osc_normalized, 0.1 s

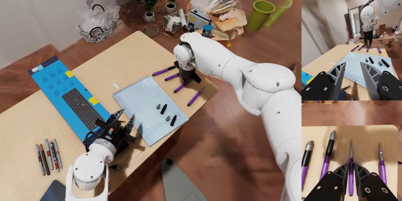R 481 -484 14, 1 -17 -99, -100 -4 0, 14. L 467 -147 130, 47 -84 -27, -88 -43 -18, 36. Camera 155 2 763, 40 -34 -85, -64 -77 0

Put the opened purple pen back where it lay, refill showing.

[0.000, -0.005, 0.002, -0.006, 0.001, 0.004, 0.31, 0.000, 0.000, 0.000, 0.000, 0.000, 0.000, 0.13]
